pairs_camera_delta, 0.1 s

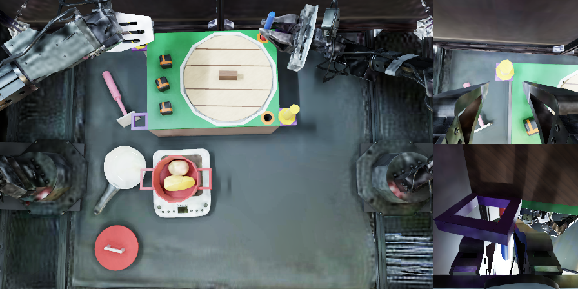R 120 -272 702, -95 -27 -12, -26 96 -11, 12. L -193 -238 649, 1 -39 92, 100 -6 -3, 43. Camera 851, -1 -11 -99

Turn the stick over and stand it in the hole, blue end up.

R: position x=+0 y=+0 z=+3 rotation rx=+0.2 ry=+0.2 rz=-0.2 grip=-12 | L: position x=+0 y=+0 z=+0 rotation rx=+0.0 ry=-0.1 rz=+0.0 grip=+1
